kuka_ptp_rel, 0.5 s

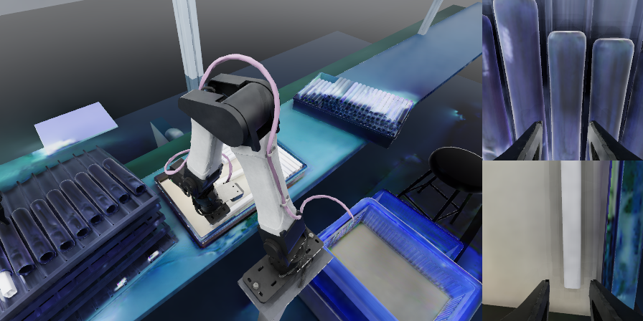R joints 12 112 36 -9 14 103, 257 -218 66, 13 -23 -97, -99 1 -13, 29. L joints 0 130 115 -75 0 -8, 442 227 239, 0 -1 -100, 14 -99 1, 33. Camera -115 1 755, 52 -44 -73, -64 -77 1

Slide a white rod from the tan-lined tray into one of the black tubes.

R: PTP_REL {A1 1.57, A2 10.05, A3 5.06, A4 0.54, A5 -0.19, A6 -0.22}
R: GRIP(28.2)
L: PTP_REL {A1 -0.27, A2 2.59, A3 -2.50, A4 0.16, A5 0.05, A6 -0.22}
L: GRIP(32.1)
